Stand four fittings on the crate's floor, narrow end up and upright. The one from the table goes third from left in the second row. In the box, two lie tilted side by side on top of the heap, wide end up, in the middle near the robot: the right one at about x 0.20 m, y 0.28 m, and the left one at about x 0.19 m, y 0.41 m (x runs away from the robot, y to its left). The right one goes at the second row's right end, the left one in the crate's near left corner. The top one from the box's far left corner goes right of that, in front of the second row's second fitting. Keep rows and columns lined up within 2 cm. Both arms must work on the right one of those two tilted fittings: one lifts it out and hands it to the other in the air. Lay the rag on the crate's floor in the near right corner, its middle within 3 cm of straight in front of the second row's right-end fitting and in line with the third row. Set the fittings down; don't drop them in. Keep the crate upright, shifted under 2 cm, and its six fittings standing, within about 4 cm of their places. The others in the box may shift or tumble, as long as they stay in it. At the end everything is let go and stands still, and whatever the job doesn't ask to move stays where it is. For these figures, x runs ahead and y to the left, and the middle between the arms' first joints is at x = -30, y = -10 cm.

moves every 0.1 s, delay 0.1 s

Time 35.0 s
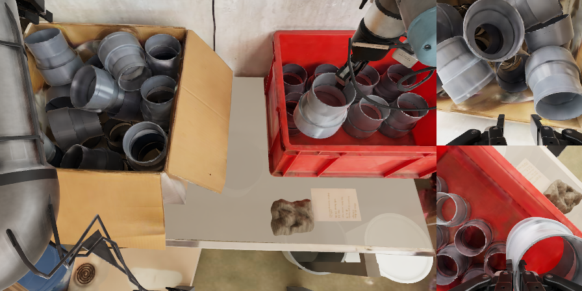C566 R575639348499600499426498433009 L390618389519591536402518505036

R502560499 L490530510498489510500
R501545499 L496518505499494506500
R501529499 L499510502500497503500
R501517500 L500505501
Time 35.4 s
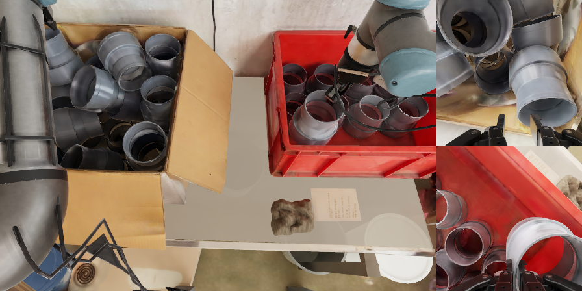C566 R575655348499600500426499433009 L386626392506593535401509494036

R501509500 L501503500
R501505500
R501503500
R501502500
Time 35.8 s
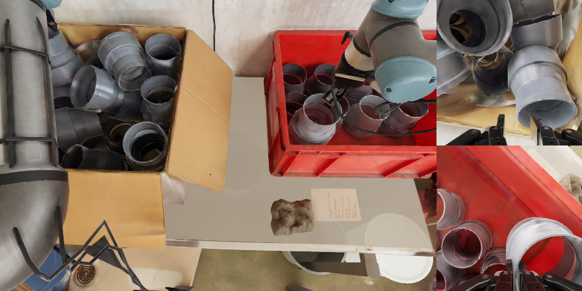C566 R575658348499600500426500433009 L386627392505593536401508493036

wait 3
R498509499 L500506503
R495518498501500500491 L500513507
R492533496 L500520510
R489544494502500500491 L500526512
